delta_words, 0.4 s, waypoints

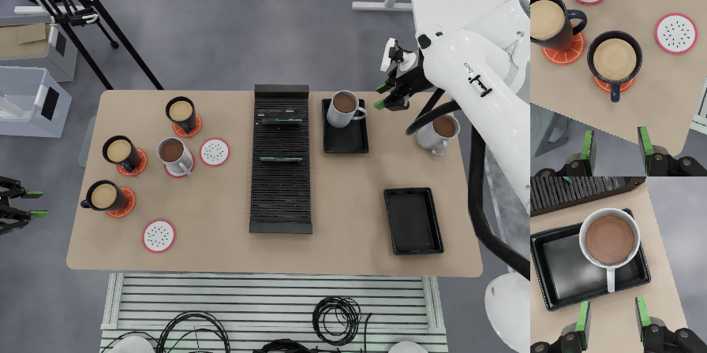R 312 701 440, -41 91 10, 23 0 97, 43. L -563 673 133, 40 90 17, 40 0 -91, 43. Camera 855, -1 96 29, 100 2 0

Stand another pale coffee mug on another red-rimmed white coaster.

R left 33 down 90 away 4 cw 3 close 1 L right 0 tipaway 0 close 1
